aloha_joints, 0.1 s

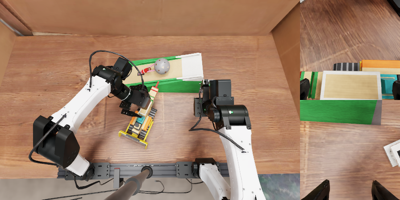R joints 1 65 61 -64 -2 -1, 258 -243 192, 42 1 -91, 3 -100 0, 41. L joints -27 105 84 -67 44 88, 260 -8 162, -28 -64 -72, -91 42 -2, 87. Camera 53 -33 850, 33 0 -95, -1 -100 0
[-0.469, 1.827, 1.472, -1.169, 0.762, 1.528, 0.99, 0.012, 1.135, 1.067, -1.120, -0.032, -0.014, 0.47]

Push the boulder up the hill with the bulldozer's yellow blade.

[-0.485, 1.853, 1.474, -1.161, 0.769, 1.499, 1.00, 0.012, 1.135, 1.067, -1.120, -0.032, -0.014, 0.48]
